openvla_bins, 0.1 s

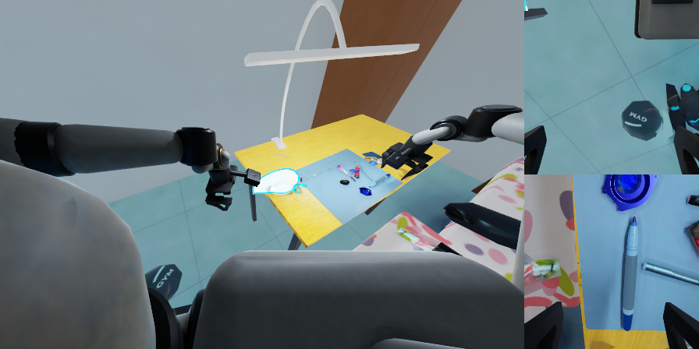R 491 -11 548, 0 70 71, -50 -61 61, 69. L -114 70 477, 0 70 72, -2 72 -70, 89. Base. Camera 479, 0 -70 -72

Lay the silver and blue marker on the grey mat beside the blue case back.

128 128 128 128 128 128 197 128 128 128 128 128 128 253 128 128 128
